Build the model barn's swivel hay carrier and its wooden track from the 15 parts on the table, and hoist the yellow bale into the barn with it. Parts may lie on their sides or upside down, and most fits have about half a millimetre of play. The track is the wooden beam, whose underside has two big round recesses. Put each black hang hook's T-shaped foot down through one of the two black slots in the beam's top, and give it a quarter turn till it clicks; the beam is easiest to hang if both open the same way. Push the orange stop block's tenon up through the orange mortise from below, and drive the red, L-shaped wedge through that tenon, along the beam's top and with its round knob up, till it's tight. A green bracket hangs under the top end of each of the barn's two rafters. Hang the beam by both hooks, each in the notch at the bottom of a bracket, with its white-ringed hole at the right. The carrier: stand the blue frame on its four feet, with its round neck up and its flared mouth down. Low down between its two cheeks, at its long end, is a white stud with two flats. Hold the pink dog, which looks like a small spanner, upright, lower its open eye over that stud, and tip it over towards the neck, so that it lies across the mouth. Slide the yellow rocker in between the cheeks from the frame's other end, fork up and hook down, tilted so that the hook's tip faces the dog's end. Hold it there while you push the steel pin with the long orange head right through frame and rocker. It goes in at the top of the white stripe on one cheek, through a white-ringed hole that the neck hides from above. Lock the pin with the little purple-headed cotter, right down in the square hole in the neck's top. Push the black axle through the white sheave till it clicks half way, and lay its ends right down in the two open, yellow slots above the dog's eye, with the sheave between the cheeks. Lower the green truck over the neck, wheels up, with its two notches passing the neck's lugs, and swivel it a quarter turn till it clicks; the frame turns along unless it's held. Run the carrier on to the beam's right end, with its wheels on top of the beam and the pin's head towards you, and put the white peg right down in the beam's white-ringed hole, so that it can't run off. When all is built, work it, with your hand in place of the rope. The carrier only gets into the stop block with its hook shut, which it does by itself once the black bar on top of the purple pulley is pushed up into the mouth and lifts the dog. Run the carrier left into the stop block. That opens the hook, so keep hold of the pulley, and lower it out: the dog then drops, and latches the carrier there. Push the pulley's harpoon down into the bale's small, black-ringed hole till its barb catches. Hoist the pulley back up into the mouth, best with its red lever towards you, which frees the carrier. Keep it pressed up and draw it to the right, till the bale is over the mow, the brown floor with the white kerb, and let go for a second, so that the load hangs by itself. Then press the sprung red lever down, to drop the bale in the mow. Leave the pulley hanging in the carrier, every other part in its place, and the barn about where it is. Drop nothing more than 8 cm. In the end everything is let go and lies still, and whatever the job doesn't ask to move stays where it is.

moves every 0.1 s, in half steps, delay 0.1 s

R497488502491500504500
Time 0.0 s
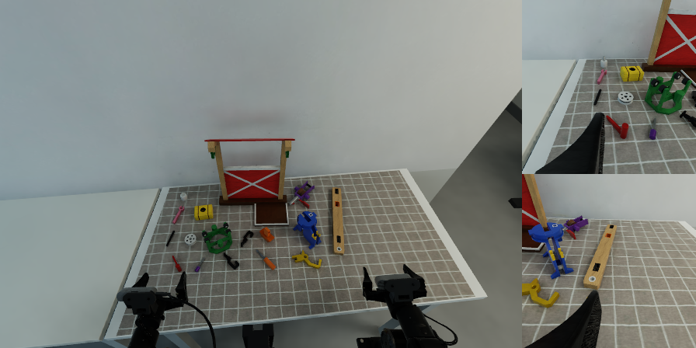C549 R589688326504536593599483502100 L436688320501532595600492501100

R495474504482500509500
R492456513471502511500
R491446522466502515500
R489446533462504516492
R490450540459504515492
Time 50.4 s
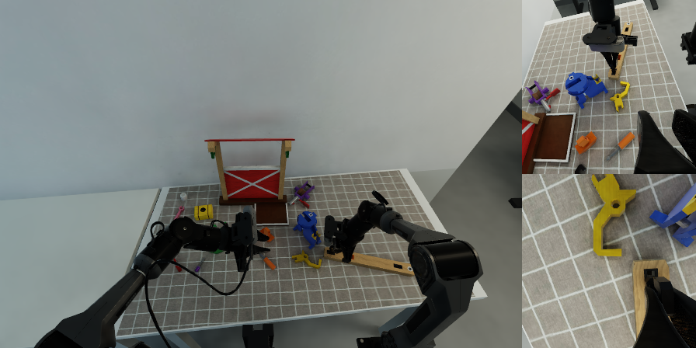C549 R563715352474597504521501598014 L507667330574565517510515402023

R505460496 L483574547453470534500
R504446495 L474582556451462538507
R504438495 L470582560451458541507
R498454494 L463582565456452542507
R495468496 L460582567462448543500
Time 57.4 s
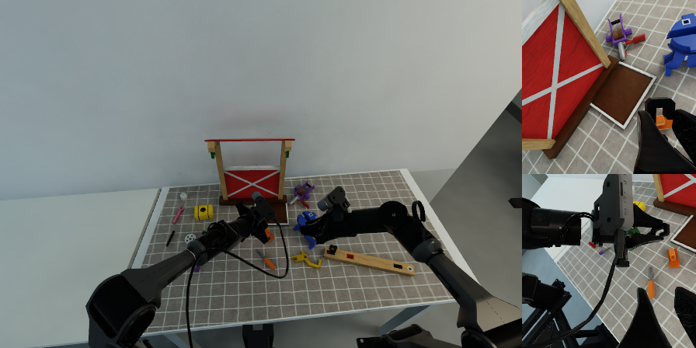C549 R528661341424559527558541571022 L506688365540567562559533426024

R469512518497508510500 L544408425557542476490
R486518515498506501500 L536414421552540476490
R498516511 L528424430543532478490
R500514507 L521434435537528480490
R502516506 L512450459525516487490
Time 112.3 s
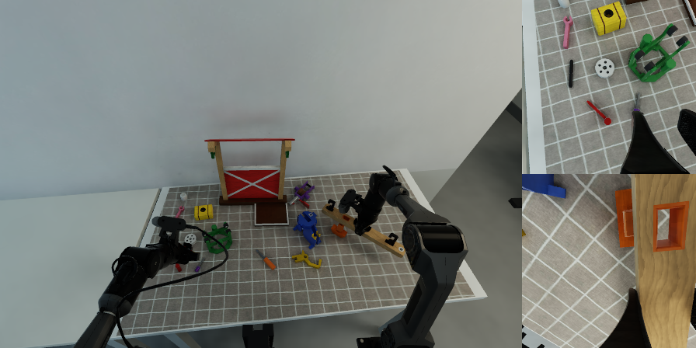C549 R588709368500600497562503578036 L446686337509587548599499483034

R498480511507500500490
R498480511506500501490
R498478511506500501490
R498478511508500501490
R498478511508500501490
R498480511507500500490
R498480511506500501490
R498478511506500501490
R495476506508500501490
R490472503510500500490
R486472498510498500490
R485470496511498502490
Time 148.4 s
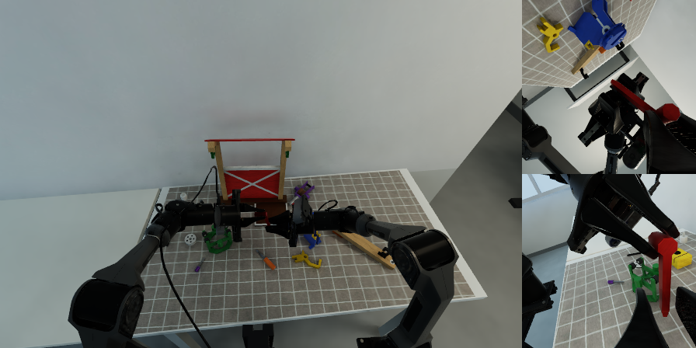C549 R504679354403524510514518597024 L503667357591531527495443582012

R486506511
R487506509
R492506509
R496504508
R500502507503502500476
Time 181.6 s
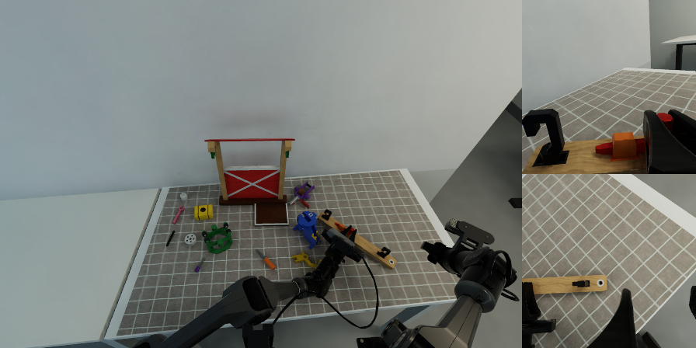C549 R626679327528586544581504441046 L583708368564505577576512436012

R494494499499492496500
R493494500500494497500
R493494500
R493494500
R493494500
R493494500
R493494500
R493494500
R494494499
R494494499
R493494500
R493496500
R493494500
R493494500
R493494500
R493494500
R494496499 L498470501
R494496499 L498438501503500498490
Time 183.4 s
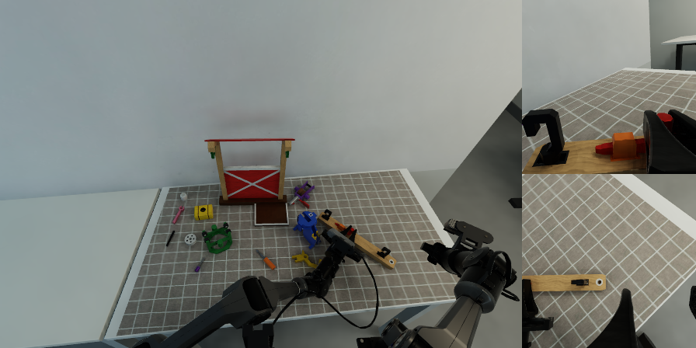C549 R626679327528585544582502443046 L583708368564505577576512436012

R493494500 L497418500
R493494500 L494404502501498494490
R493496500 L489384516501496487490
R493494500 L484368529501494482490
R493494500 L480342540505494476490
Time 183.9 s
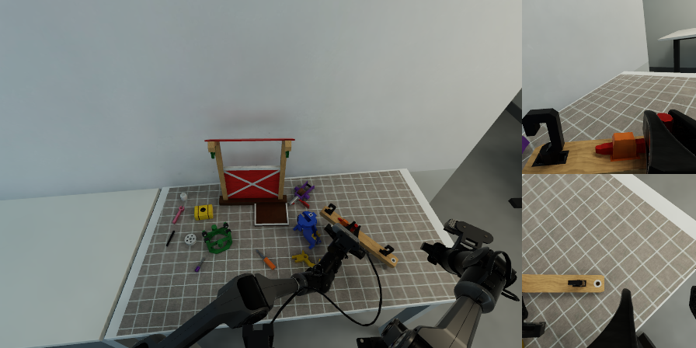C549 R626679327528585544582502443046 L584699367565508575574518435013

R494494499 L475320551507494472490
R494496499 L467300547507496472490
R493496500 L462290540510498473490
R493494500 L454290522507498475490
R493494500 L449298505503500478490
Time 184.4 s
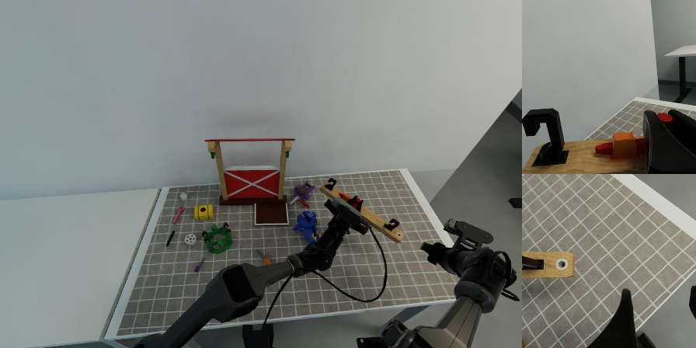C549 R626679327528585544582502443046 L580672376565500576575517436013

R493494500 L437322469495502484490
R493494500 L430344435488504487490
R493496500 L412394421480498490490
R494496499 L401440419474492489490
R494494499 L376478440473480490490
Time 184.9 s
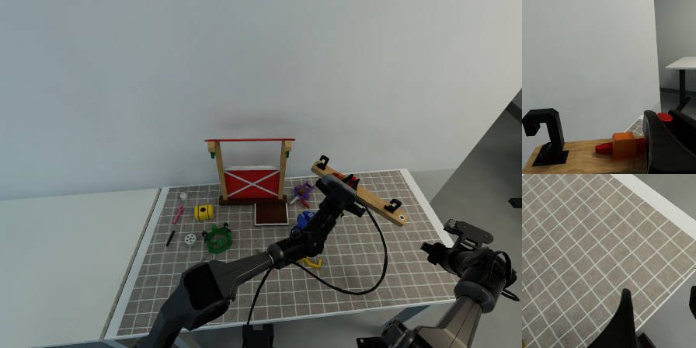C549 R626679327528585544582502443046 L567644369564501577576514436013

R493494500 L355498462474468489490
R493496500 L333494499482458489490
R493496500 L321484523488450487490
R493494500 L322472539494448485490
R493494500 L324468548498446484490
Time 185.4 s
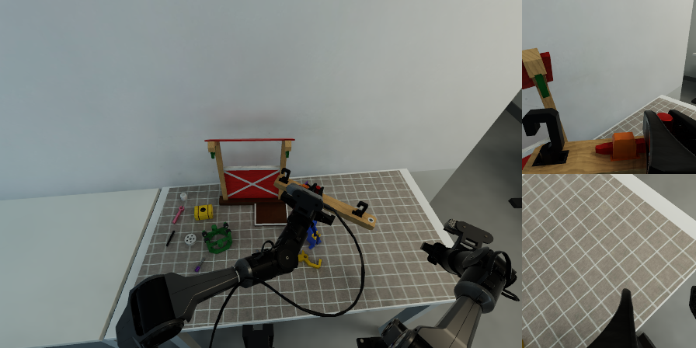C549 R626679327528585544582502443046 L539645365546511588588508453013

R493496500 L333468553501446484490
R494496499 L343468556504448485490
R494494499 L366474557504456485490
R493494500 L384480555505462484490
R493496500 L415488550505472486490
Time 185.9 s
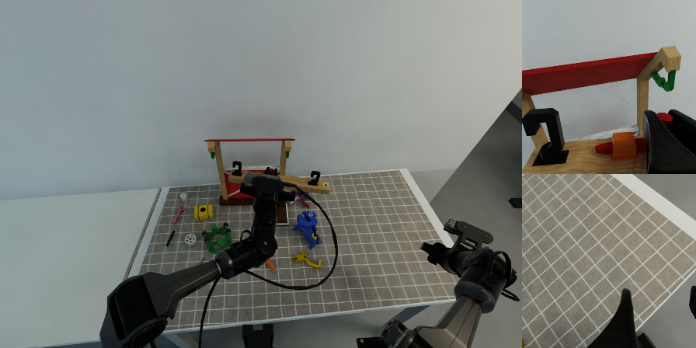C549 R626679327528585544582502443046 L508641378513508599599506487013

R493496500 L439492545506478488490
R494494499 L470494530504488489490
R493494500 L491492514504496489490
R493496500 L502488503504500489490
R493496500 L504484502504502489490
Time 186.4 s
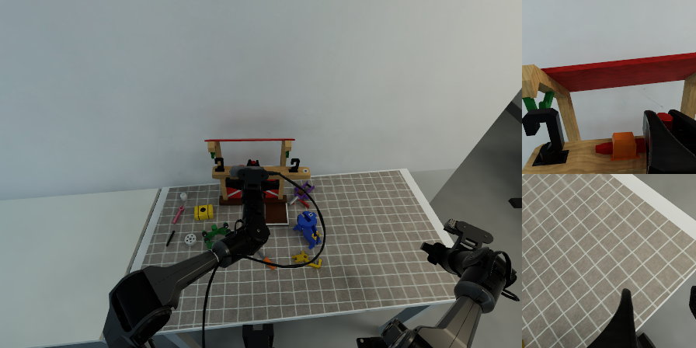C549 R626679327528585544582502443046 L497642385500507600600506499013

R494496499 L504486502504502489490
R493494500 L506486501504502489490
R493496500 L506486501504502489490
R493496500 L506486501504502489490
R494494499 L506486501504502489490
R493494500 L506486501504502489490
R493496500 L506488501504502489490
R493496500 L504488499504500489490
R494496499 L503490500504500492490
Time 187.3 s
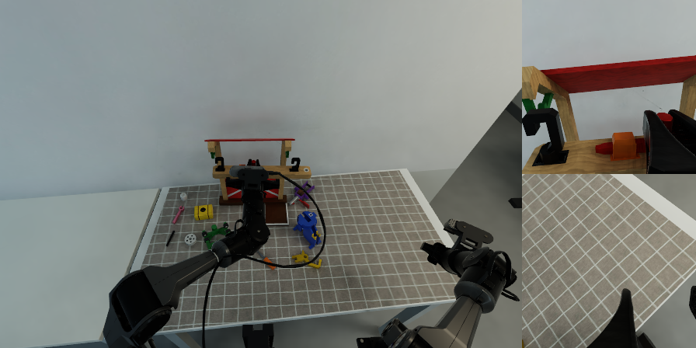C549 R626679327528585544582502443046 L497641385501506600600505499013

R494494499 L501490502502500493490
R493494500 L501490502502500493490
R493494500 L500490500502500493490
R493496500 L502492499502500493490
R493496500 L500492500502500493490
R493494500 L500492500502500493490
R493494500 L500492500502500493490
R493496500 L500492500502500493490
R493496500 L500492500502500493490
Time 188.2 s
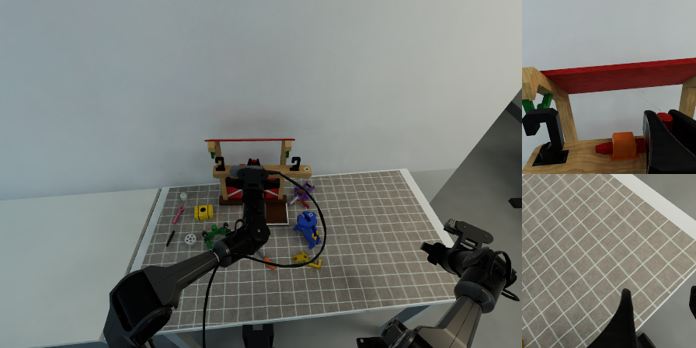C549 R626679327528585544582502443046 L497641385501506600600504499013

R493494500 L500494500
R494494499 L500494500
R494496499 L500494500
R493496500 L500496500
R493496500
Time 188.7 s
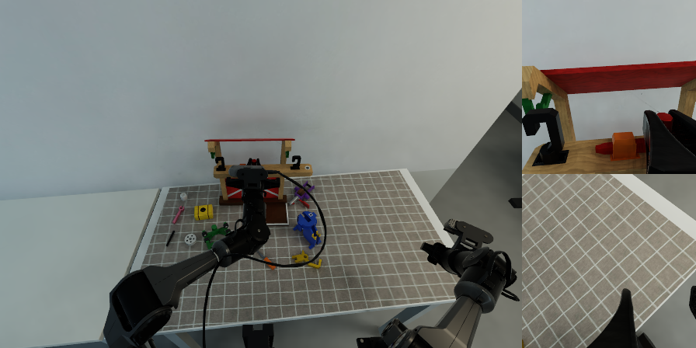C549 R626679327528585544582502443046 L498640385501505600600501499013

R493496500
R493494500
R493496500 L500498510
R493496500 L503496520
R494496499 L503496528500502500490
R494494499 L504498529
R493494500 L505502521
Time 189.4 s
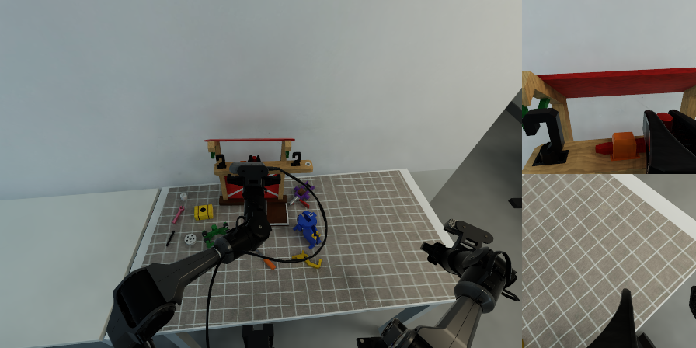C549 R626679327528585544582502443046 L498639388501504600600500499013

R493494500 L509502518500506500490
R493496500 L509502518500506500490
R493496500 L509500518500506500490
R493494500 L504500519
R494496499 L500500517
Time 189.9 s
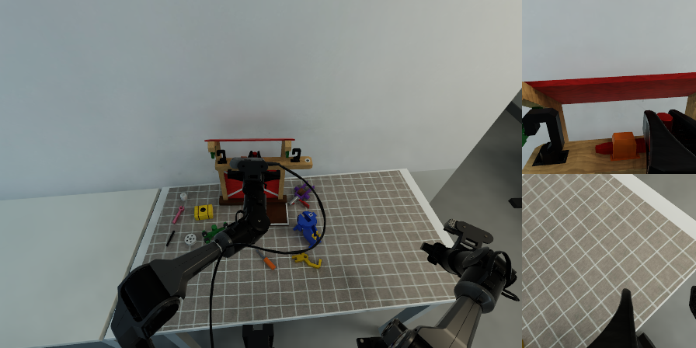C549 R626679327528585544582502443046 L498639392502504600600500498013

R494496499 L500502517
R493496500 L502502513
R493494500 L503502508
R493496500 L505502504
R493494500 L506502501
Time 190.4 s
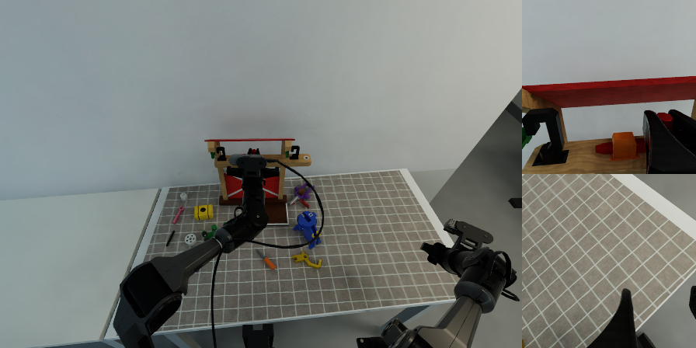C549 R626679327528585544582502443046 L497639394502504600600500498013

R493496500 L504502502
R493496500 L506502501
R494494499 L504502502
R494494499 L506502501
R493496500 L506502501
R493496500 L504502502
R493496500 L504502502
R493496500 L506502501
R493494500 L506502501
R494494499 L504502499
R494496499 L504500499
R493496500 L503500500
R493494500 L503500500
R493496500 L506502501
R493496500 L506502501
R493496500
R493494500
R493496500 L504500499
R494494499
R494494499
R493496500
R493496500
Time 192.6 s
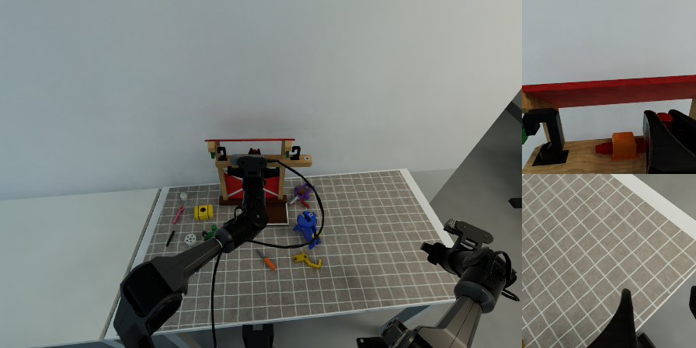C549 R626679327528585544582502443046 L498639394503504600600500497013

R493494500 L494500499
R493494500 L489498498
R493496500 L483498497
R493496500 L480498497
R494494499 L479498495
R494494499 L479498495
